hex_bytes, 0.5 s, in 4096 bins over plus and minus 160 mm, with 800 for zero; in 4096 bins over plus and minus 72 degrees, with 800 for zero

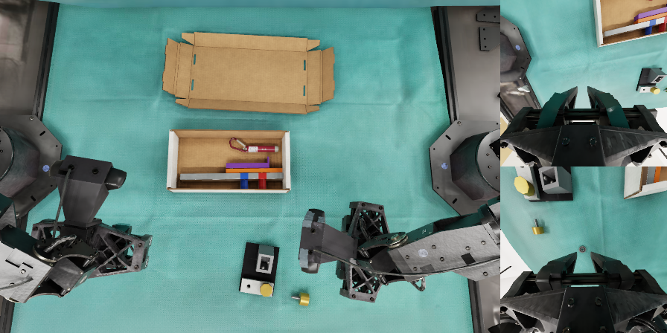R 186 640 -24, -10 99 2, 17 0 99, 31. L -206 560 -2, 2 99 17, 99 0 -15, 21. Camera 684, 2 98 20, 100 -2 0

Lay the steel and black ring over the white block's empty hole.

8007FC80D800800800936800800800800800800BAE
